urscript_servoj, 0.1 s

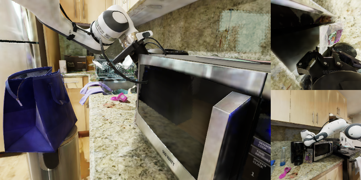R joints 4 44 -9 -63 -29 122 7, 824 -138 172, 25 -53 -81, -2 84 -55, 47. Camera 325 -487 307, 70 66 -27, 69 -72 4
servoj([0.0651, 0.7731, -0.1605, -1.0960, -0.5083, 2.1275, 0.1137])
rq_move(119)

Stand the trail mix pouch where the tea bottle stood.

servoj([0.0569, 0.7911, -0.1597, -1.0697, -0.5000, 2.1323, 0.1193])
rq_move(239)
